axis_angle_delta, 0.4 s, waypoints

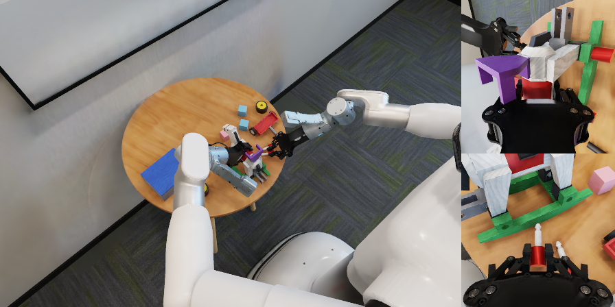R 447 -92 39, 37 67 -64, 88 -48 1, 15. L 478 9 90, 0 -71 -70, 1 70 -71, 40. Camera 134 358 932, 38 -33 -86, -64 -77 0

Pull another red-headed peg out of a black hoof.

right position: 0.0 0.2 -1.2; rotation: 0.05 0.03 -1.00 15.1; gripper: 0.0
left position: 0.0 0.0 0.0; rotation: -0.25 -0.94 -0.24 0.1; gripper: 0.0
